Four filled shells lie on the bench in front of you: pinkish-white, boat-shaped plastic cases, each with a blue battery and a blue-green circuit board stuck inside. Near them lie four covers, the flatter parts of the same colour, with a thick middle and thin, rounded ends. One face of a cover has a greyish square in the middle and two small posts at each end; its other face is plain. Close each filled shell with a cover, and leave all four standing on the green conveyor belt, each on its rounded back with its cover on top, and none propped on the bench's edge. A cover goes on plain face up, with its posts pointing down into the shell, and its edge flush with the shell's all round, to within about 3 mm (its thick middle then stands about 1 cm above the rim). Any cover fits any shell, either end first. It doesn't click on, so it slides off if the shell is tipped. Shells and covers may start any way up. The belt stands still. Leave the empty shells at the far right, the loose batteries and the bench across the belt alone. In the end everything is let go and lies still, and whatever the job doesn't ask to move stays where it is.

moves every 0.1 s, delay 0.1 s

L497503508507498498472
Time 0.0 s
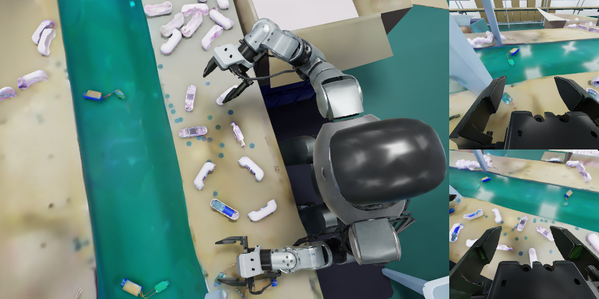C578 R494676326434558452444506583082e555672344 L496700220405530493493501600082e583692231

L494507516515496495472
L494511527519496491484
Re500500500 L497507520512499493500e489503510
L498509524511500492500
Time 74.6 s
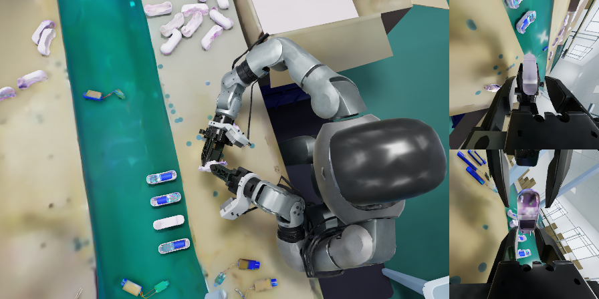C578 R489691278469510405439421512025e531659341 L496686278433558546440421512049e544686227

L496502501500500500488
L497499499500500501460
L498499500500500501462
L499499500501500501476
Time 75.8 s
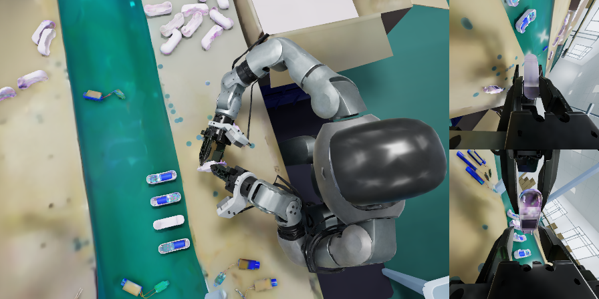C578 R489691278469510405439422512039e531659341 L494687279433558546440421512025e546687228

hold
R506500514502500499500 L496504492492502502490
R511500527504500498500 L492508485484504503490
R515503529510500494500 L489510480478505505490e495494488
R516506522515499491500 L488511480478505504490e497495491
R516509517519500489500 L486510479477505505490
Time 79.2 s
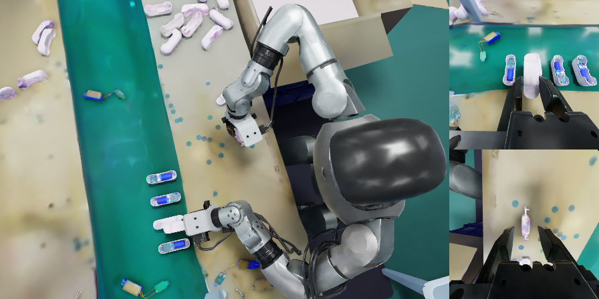C578 R512706307509598481409500458039e534638346 L473706242420558482478499598025e539675214

L498497498
L499498498
hold
hold
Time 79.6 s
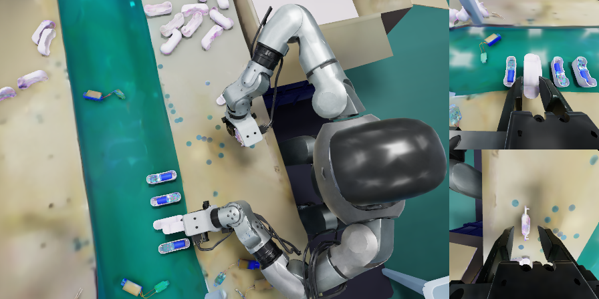C578 R512706307509598481410500457039e534638346 L472705242420557482478500598025e539675214

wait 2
R500513498 L496503489
R500525496 L493506479
R500529497 L491509472
R498525501 L492511473
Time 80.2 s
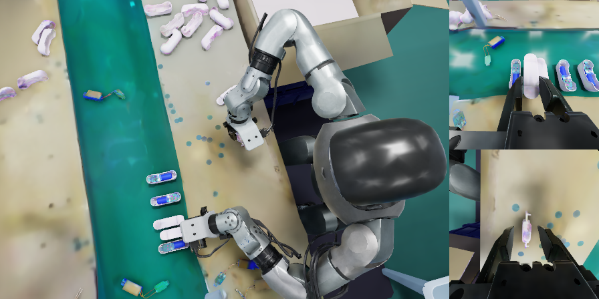C578 R513711305511597480410501456039e533641345 L470706237419556481478500597025e539674212

R498519502 L493513478
R499514502 L494514481
R500508502501500501489 L497515487
R500505501500500501489 L499515491
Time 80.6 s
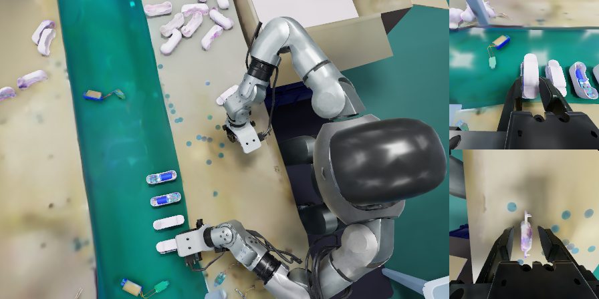C578 R513717305509598481410501457037e531645344 L468709229420557482478500598025e541673210

R500503500500500500465 L500515496
R501502500500500500470 L501515499
R500501500500500500483 L502511499
R500501500500500500483 L502507499
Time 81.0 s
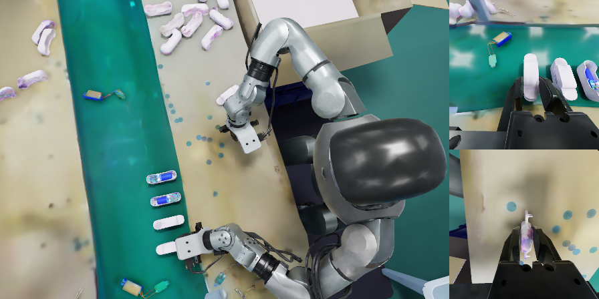C578 R513718305509598482410500457017e531646344 L467713228419556481477499597025e541675211

R500493500500500500483 L502505500
R501487500 L502505500
R501487500 L502505500
R501487499 L502505500
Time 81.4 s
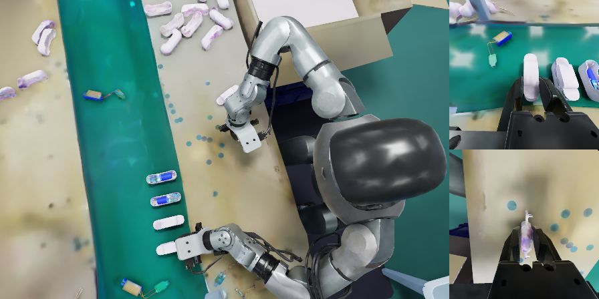C578 R513716306509598482410500456017e531644344 L467713228419556481477500597025e541675211

R500487499 L502503500
R500487499 L501502500
R500489499
R501490500
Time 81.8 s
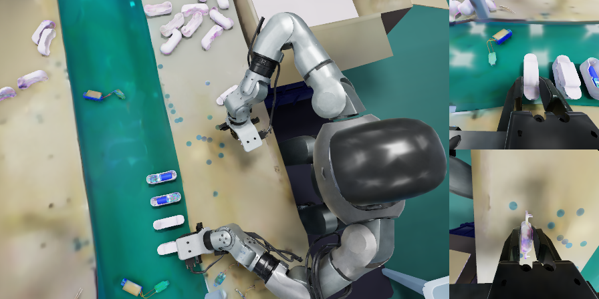C578 R513712305509598482410500456017e532642345 L468714228420557481477500597025e541675211

R500490500
R500490500
R500491499
R500494500
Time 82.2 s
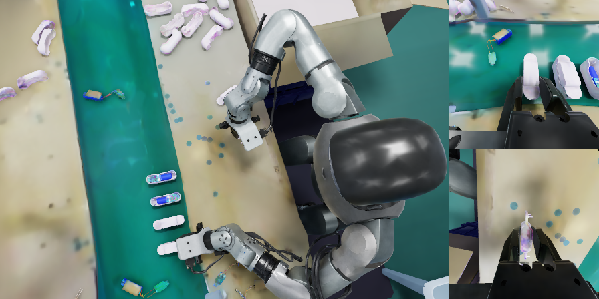C578 R513710305509598482410500456017e532640345 L468714228420557481477500597025e541675211

R500496500
R500497500
R500497500
R499498500
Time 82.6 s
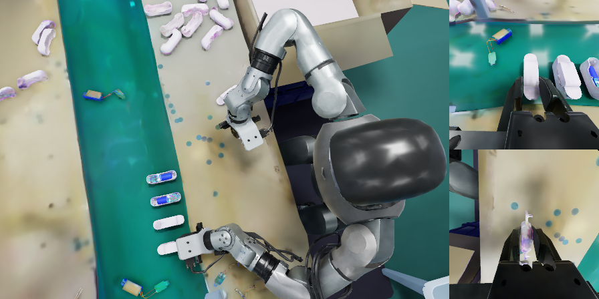C578 R513709305509598482410500456017e533640345 L468714228420557481477500597025e541675211

R499498500
hold
hold
hold
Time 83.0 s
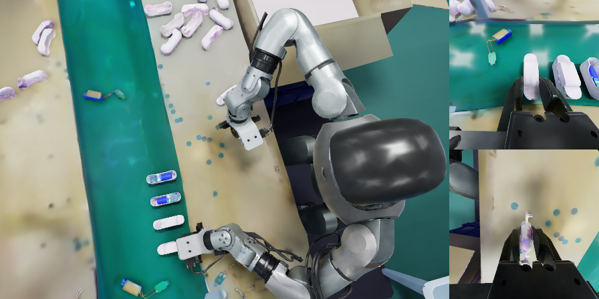C578 R513709305509598482410500457017e533640345 L468714228420557481477500597025e541675211

hold
L500500500500500501516
L500500500500500501516
L500499500499500500513
hold
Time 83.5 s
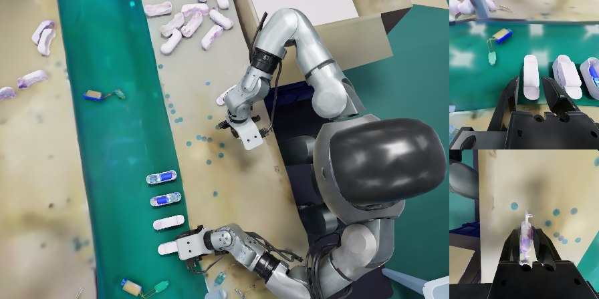C578 R513709305509598482410500457017e533640345 L468714227420556481477499597039e542675211

hold
hold
L499498501
R489498493496507501490
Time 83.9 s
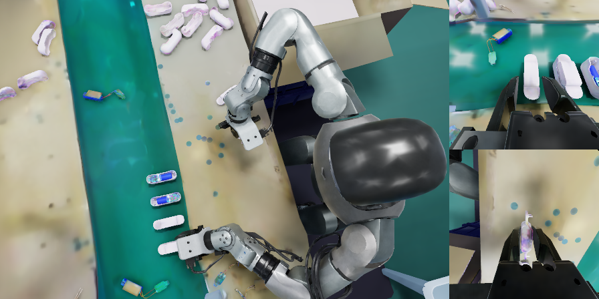C578 R513708305509598482410500457017e533640345 L468715227420557481477500597039e542675211

R478497486493514501490
R470495481490519501490 L500492501
R469495481490521501490 L500485501
R470493481489521500490 L501477505501499503500
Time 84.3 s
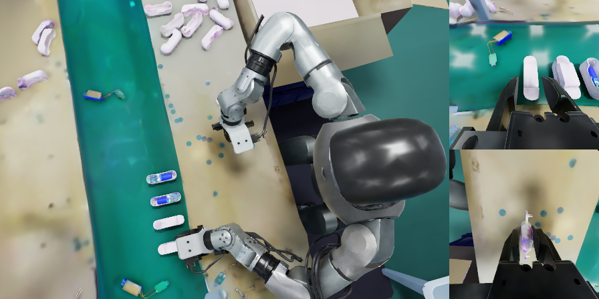C578 R507707300505596473404497471017e530642344 L468713228420556481478501597039e541675211

R471492480489521499490 L501472509502497506500
R472491480489521498490 L498473521504496512510
R473491480489520497490 L495475529505495518510
R475490481488520497490 L498479534506495521505
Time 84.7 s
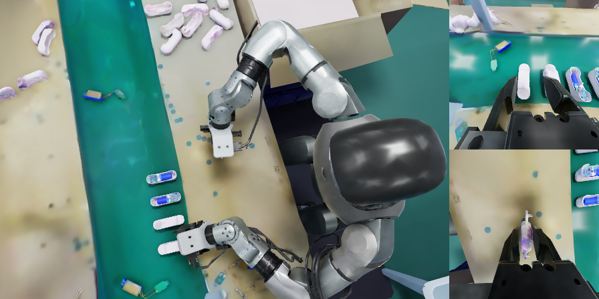C578 R499706294500592462400497492017e527644342 L468706231417552479475499597044e541674210

R476489480488519496490 L504484532506495521500
R484491486492513497490 L505490520504496514500
R486492487492512497490 L510492518505497513500
R486491486491513496490e495511494 L517494522507498513500
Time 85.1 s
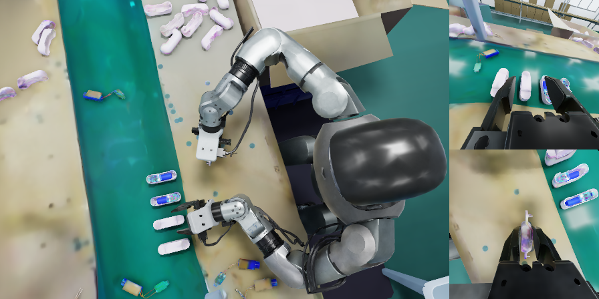C578 R491703288495587451401503515017e524647339 L468699245408533479473484595049e541681219

R487492485491511496490e495511494 L517495524507499512500
R487491487492512496490 L520493525509500512500e516516516
R487489485491512495490 L524494525510500511500e520517517
R489490485491511495490 L524495523510501510500
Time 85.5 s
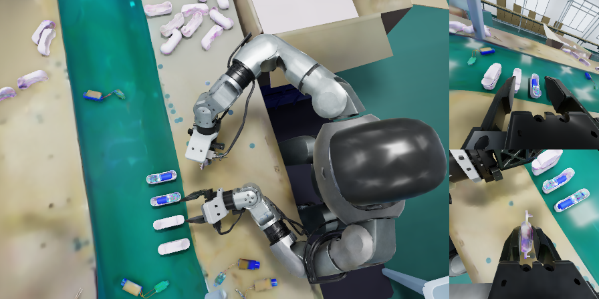C578 R487701284493583444405511529017e523650337 L475699253405523480474471592049e545686224

R489489484491511494490 L525490522512501511500
R490489483490511493490 L530492524514502510500
R492490484491509493490 L527493523512502508500
R492489484490510492490 L528492522513503508500
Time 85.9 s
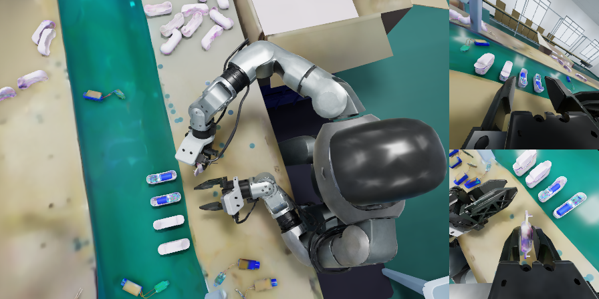C578 R485699279492577437411523540017e521652334 L483697261402515483479456587049e552690229

R493487482489510491490 L530492522515503507500
R495488484491508492490 L526494519514503505500
R496488485491507493490 L523492517513503505500
R497489485492506493490 L522493515512503504500
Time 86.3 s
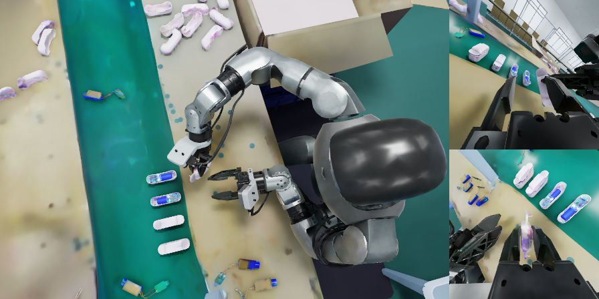C578 R483696274493572431419536546017e519654331 L491694267401510487484441579049e558693233

R497489485492506493490 L521494515511503504500
R498491488493505494490 L518494513510503503500
R498492491495503497490 L513497510506503502500
R499492490495502497490 L509499507503502501500
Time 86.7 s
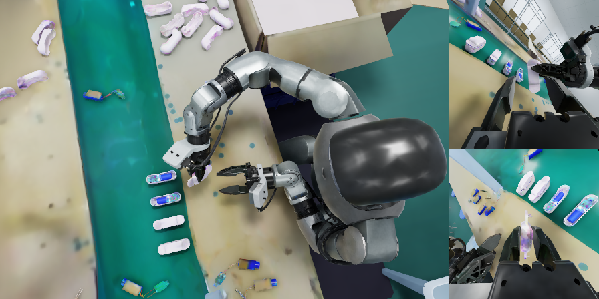C578 R483694270493567426426546548017e518654329 L497692270401507489487432572049e561693235

R500492490495502496490 L506499506e508501504
R500491488494502495490 L506501505
R499491489494502496490 L505501504
R499491489495502496490 L504500503
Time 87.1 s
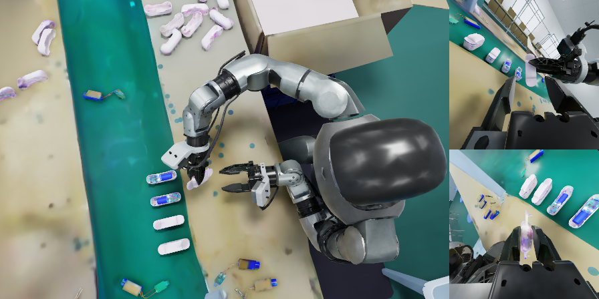C578 R483693268495564423430552548017e518655328 L498692271401506490489430571049e563694236

R499491490495503496490 L503501504
R500492491495502497490 L502501503
R500493493496501498490 L501501502
R500496495
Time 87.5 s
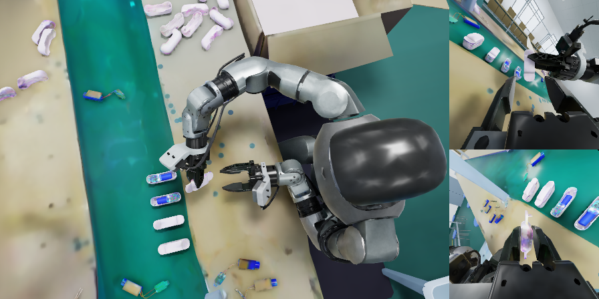C578 R483691266495561421434557548017e517655327 L498692271401506491489430570049e563694236

R500497495
R500496495
R500496495
R500496497
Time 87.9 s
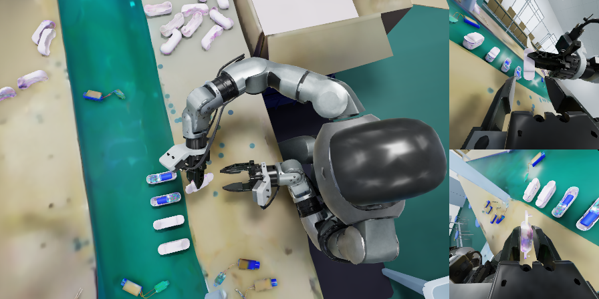C578 R483691266496560420434558548017e517656327 L498692271401506491489430571049e563694236

R500498498
hold
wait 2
L489500499499502500500
L477501498498504500500
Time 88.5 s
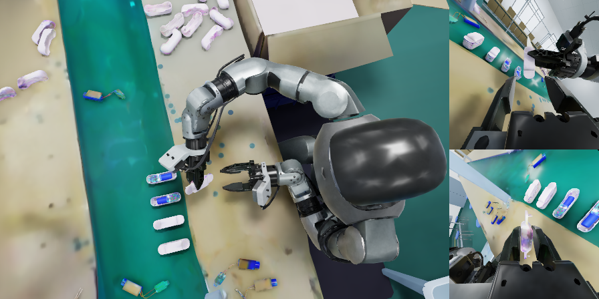C578 R483690265495560420434559547017e517656327 L498692272401506491490430571049e563694236

L473503498499503499500
L475505496
L481505496
L484503496
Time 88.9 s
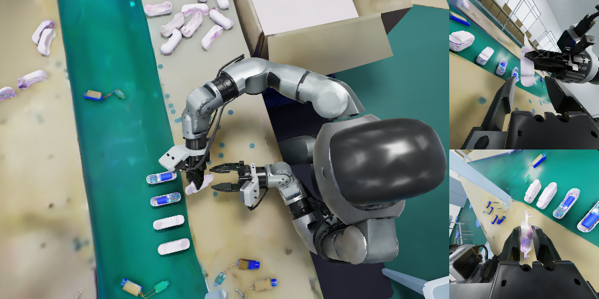C578 R483690265496560420434559547017e517656327 L491692272400505495493431572049e558693236

L490501496500499499488
L493500497500499500488
L496500497500499500460
L496500497500499500462
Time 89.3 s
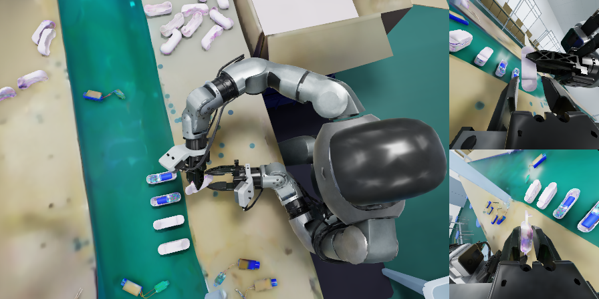C578 R483690265495560420434559547017e517656327 L488693271400506495492432572032e557692236

L497497499501500501475
L497497499501500501475
L497497499501500501476
R501500500500499500516 L498497499
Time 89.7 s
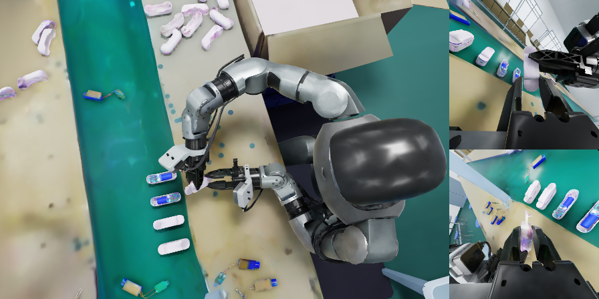C578 R482690265495560420434558548017e517656327 L488694271400507494491432572025e556692236

R501500500500499500516 L499498499
R501501501501500499512
R499502502
R499502501
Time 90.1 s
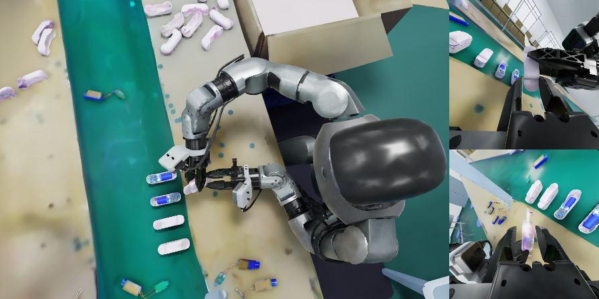C578 R483690265496559420434559547031e517655327 L487693271400505495493431572025e556692236

hold
hold
R501493512500500501518
R503487524500500501518
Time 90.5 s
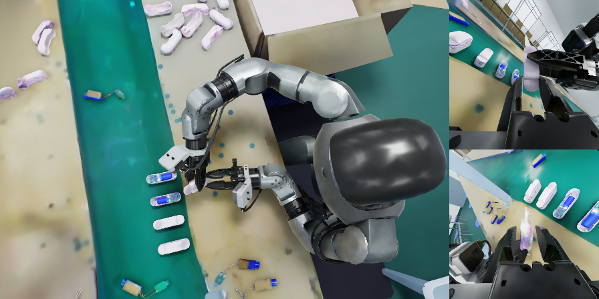C578 R483690266495560420434558548035e518655327 L487693271400505495492431572025e556692236

R508491533502501502509 L497503501497501496490
R512498536504502503500 L493505501493501492490
R513502535505502504500 L490505502491502491490
R512503534506502506500 L490506502491502490490
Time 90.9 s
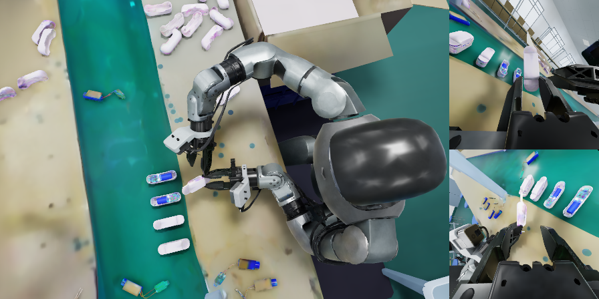C578 R485689278492564423434554552048e523652336 L486694271401511495489435575025e554692235

R512505534506502506500 L489507502491502490490
R512506533506502506500 L490507502491502490490
R511506533506502507500 L490507502491502490490
R511506534507502508500 L489506501491502490490
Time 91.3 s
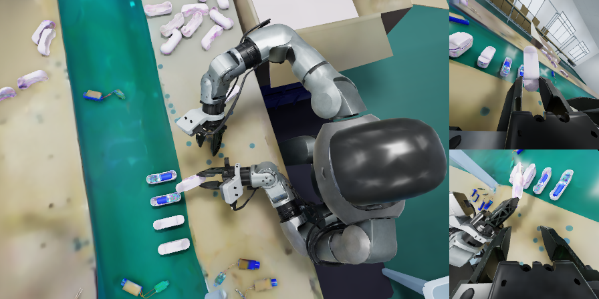C578 R490692291486569429433546558048e532649344 L482696272403522495484444582025e550690234

R510506534507502508500 L489506501491502491490
R509506534507502508500e526487512 L489507501491502490490e490495503
R509507535507502508500e525485509 L489508500491502489490
R506505532507501509500 L489507499491501490490
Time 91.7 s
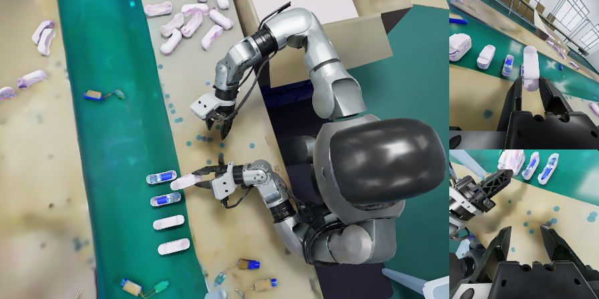C578 R496696304480574436434538564048e541643350 L479698273406533496480455587025e546688235

R504502532507501510500 L488506499490501490490
R505505533507501509500 L487508500489501489490
R504503527506501508500 L489507500491501490490
R501501525505501509500 L489509499491502489490
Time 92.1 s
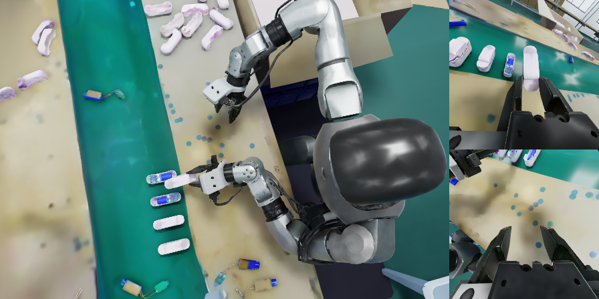C578 R501700317474579444433527570048e547635351 L475700273410543493478467592025e541685236

R502503529505501509500 L488508499490502488490
R500503524503502508500 L489506499491501491490
R506507530504504507500 L491507499492501491490
R513512537508504504500 L490507498492501491490
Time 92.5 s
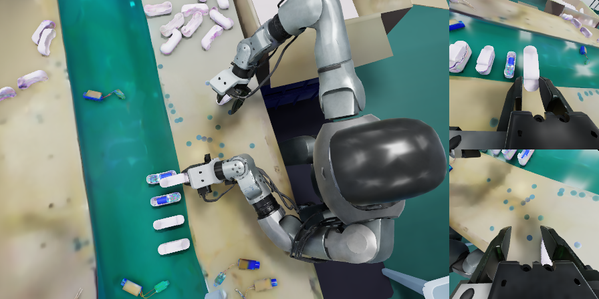C578 R502701324466578447431518570048e545627347 L472702274415552491477480595025e536681239

R515513540509504503500 L490505499492501491490
R514512533508503501500 L492504498494500494490
R513511528507502501500 L493504498495500495490
R513510526506502500500 L493502498496500495490
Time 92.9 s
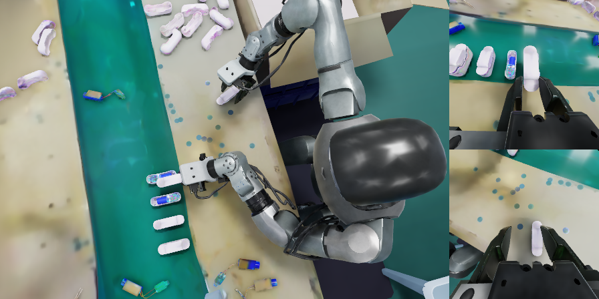C578 R504703333459578453433509574048e545627347 L470704274420559487477490597025e533677242

R512510525506501500500 L493501499496501495490
R512509522506501499500 L494501498496500496490
R511508519505501499500 L495500499497500497490
R511507517505501498500 L496499499498500498490
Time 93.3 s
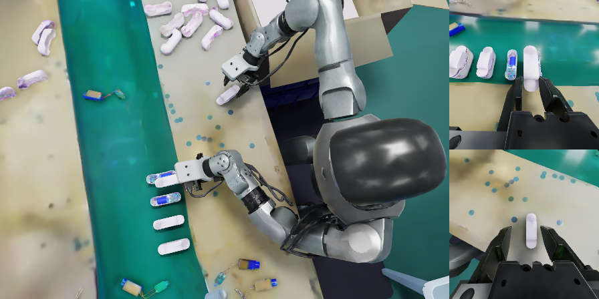C578 R506705338456579456434505575048e546628348 L468705274423563485477495597025e532675243

R510507517505501498500 L496499499498500498490
R511507516505501498500 L495499499
R511507516504501498500 L495498499498500499490
R511507515504501498500 L495498499498500499490
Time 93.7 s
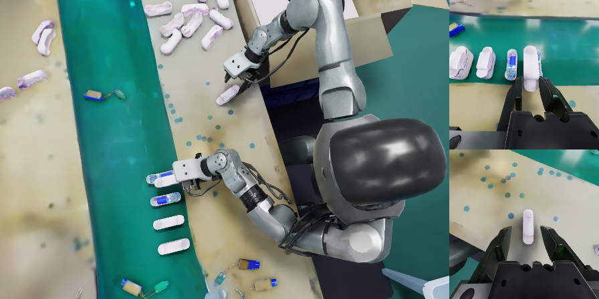C578 R506705341455579458435503576048e547629349 L468706274425564484477498597025e531674245

R510506513504501498500 L496497500
R510506510503501497500 L497497499
R510505509503501497500 L497497499
R509505509503501497500 L497496499
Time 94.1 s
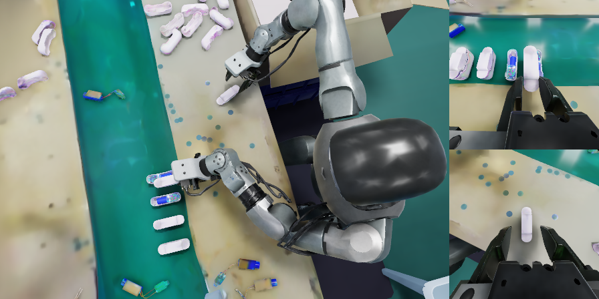C578 R507706342454579459435501576048e548630349 L467706273426565483477500597025e530673245

R509505509503500497500 L498497499
R508505508503500497500
R507504507503500497500
R505503504
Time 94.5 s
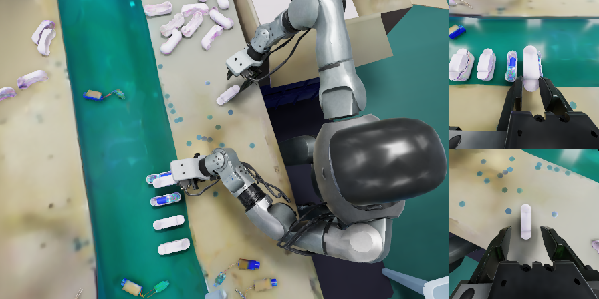C578 R508707343454580461435501576048e548630349 L467706273426565483477499597025e530672245

R503502503
hold
hold
hold
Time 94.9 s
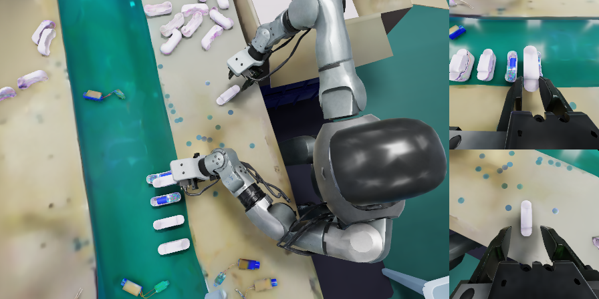C578 R509707344456581462435501576048e548631350 L467705273426565483477499597025e530672245

hold
R496510498 L497504490
R492520496 L493507480500501499490
R490524495 L493510476
R492522497502499501500 L494512478
R495518499 L496512485502502499490
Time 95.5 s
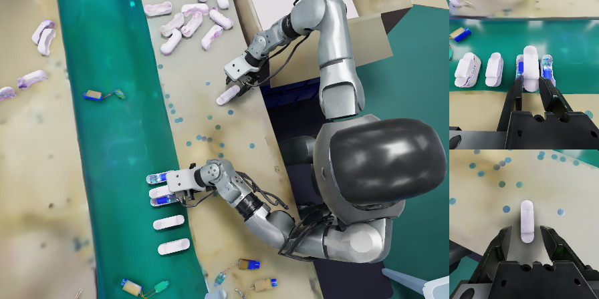C578 R507714342455580461436502577048e552638352 L464708265426565482477501597025e530673240

R496513499 L497512487
R497508500501500500489 L499514492
R498504499500500500489 L500515496
R498500499500500500460 L500514497
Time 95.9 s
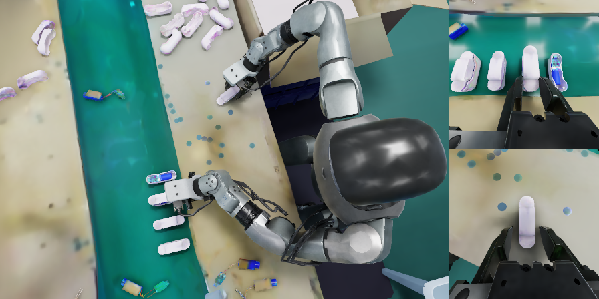C578 R506719342455581462436501576041e553643353 L463712262426566485479498598025e530674237

R498499498499499500461 L500513498
R497498497499499501476 L500509498
R497498498499499501476 L501506498
R497487496499500501476 L501503499
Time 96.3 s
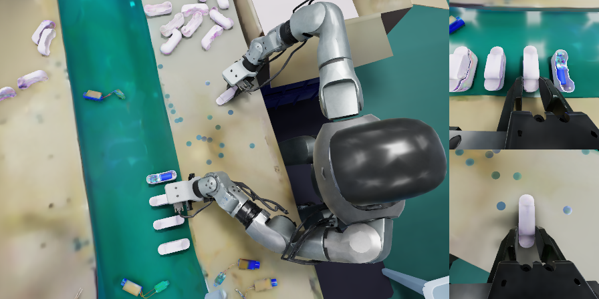C578 R506719342456581462436501577025e553644353 L463715261426566485478498598025e531675238

R496476495 L501502500
R486475484498504501490 L501502500
R474480471497507503490 L501502500
R472486468498509501490 L501502499
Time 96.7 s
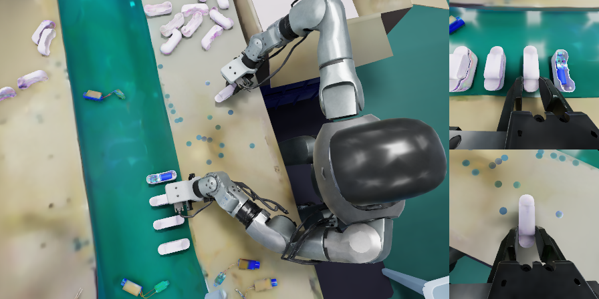C578 R503713341455582464437499578025e551638352 L463715261426566485478498598025e531675238

R474491470499510500490
R474494470499510499490
R476496472499510499490
R477498472500510498490
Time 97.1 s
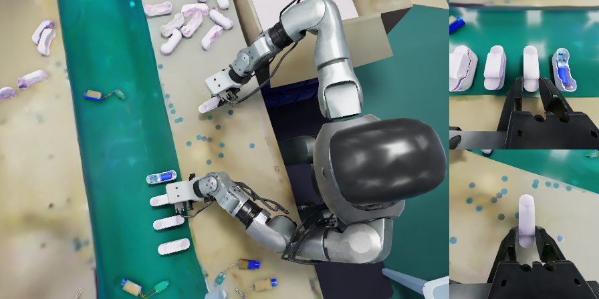C578 R493709329449580468446500584025e548640352 L463715261426566485479499598025e531675238

R477498472500510498490
R477499470500509498490
R478500472501509498490
R476500473501510498490
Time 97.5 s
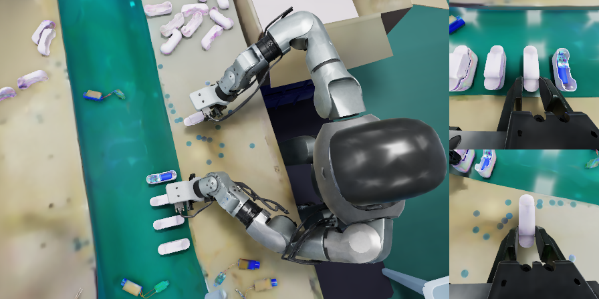C578 R483708318446580472456501590025e542650349 L463715261426566485479499598025e531675238

R475499473500510499490
R475498473500510499490
R475497474500510499490
R476496475500509499490
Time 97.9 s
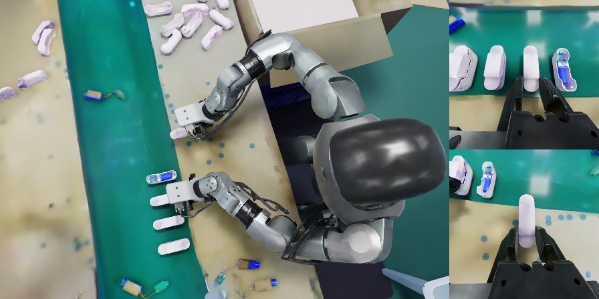C578 R474708307444580479467502594025e533658343 L463715261426566485479499598025e531675238

R482497482500507500490
R484496485500505501490
R485495485499504501490
R485493483499503501490e488506482
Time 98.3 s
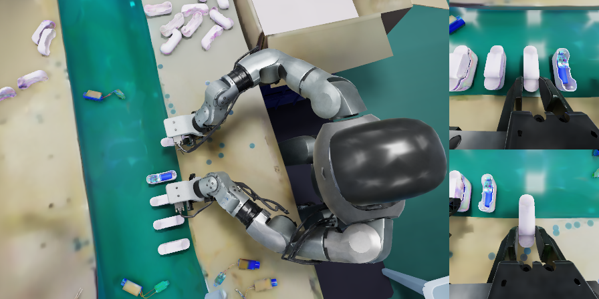C578 R468709301444581485475501597025e526662335 L463715261426566485479499598025e531675238

R488493486499503501490e491506485
R488491489499502502490
R487489491499502504490
R489490490499501503490
